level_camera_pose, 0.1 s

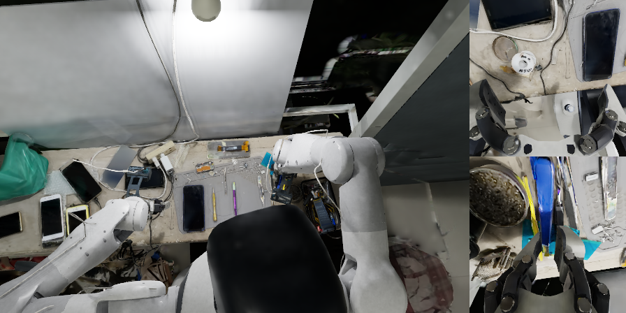R 162 1339 385, -1 100 0, -96 -1 28, 16. L -282 1213 260, 2 94 34, 100 0 -6, 126. Camera 1364, -1 95 32, 100 1 0
R541835346499600500404499528016 L429803315502594534600500494126

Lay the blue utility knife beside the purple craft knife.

R541837346499600500404499528014
